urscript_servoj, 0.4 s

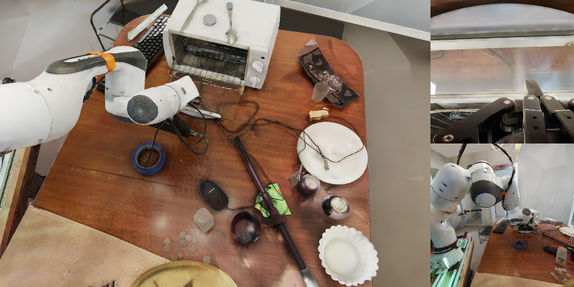R joints -37 58 52 -113 10 173 -84, 664 225 65, 29 65 -71, -91 42 2, 0. Camera 711 -364 836, 3 45 -89, 100 -7 0
servoj([-0.6538, 1.0123, 0.9162, -1.9805, 0.1678, 3.0207, -1.4600])
rq_move(255)

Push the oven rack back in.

servoj([-0.6559, 1.0050, 0.9173, -1.9925, 0.1657, 3.0366, -1.4624])
